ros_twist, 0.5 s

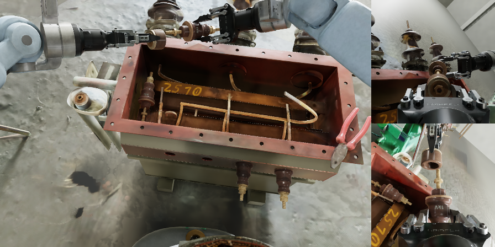R 641 25 786, 21 83 -52, 81 16 57, 41. L 577 134 825, 40 -82 -40, -48 -56 68, 49. Camera 108 28 1380, 40 2 -92, 4 -100 0

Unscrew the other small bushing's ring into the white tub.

right_twist: {linear: {x: -0.052, y: -0.029, z: -0.099}, angular: {x: -0.25, y: 0.46, z: -0.29}}
right_gripper: {position: 0.000}
left_twist: {linear: {x: -0.069, y: 0.155, z: -0.016}, angular: {x: 0.75, y: -0.63, z: -0.71}}
left_gripper: {position: 0.006}
